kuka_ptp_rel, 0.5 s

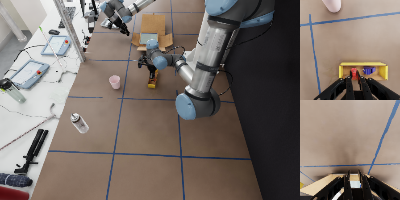R joints 57 -30 35 -107 143 15, 629 -315 55, -57 1 -82, -3 -100 0, 30. L joints -31 -112 -103 -96 -111 -60, 387 235 45, 0 0 -100, -13 -99 0, 20. Camera 372 1111 1020, 2 -57 -82, -100 -3 -1

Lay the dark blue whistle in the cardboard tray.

R: GRIP(31.0)
L: PTP_REL {A1 0.27, A2 0.03, A3 0.86, A4 -0.97, A5 0.18, A6 -0.21}
L: GRIP(0.1)
